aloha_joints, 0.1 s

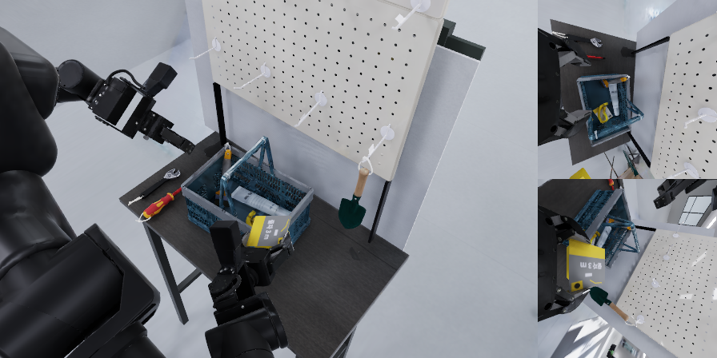R joints -3 -70 56 -131 -32 6 -39, 375 -168 260, 89 34 -30, 43 -83 35, 85. L joints -27 57 -43 -126 118 32 65, 418 159 287, 52 -20 -83, -3 -98 21, 83. Camera 3 -508 1013, 49 45 -75, 67 -74 0
[-0.475, 1.003, -0.749, -2.191, 2.055, 0.563, 1.140, 0.78, -0.050, -1.226, 0.983, -2.289, -0.565, 0.112, -0.680, 0.79]

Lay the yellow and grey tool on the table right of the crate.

[-0.501, 0.931, -0.785, -2.119, 2.068, 0.566, 1.200, 0.78, 0.001, -1.155, 0.962, -2.159, -0.596, 0.012, -0.665, 0.41]
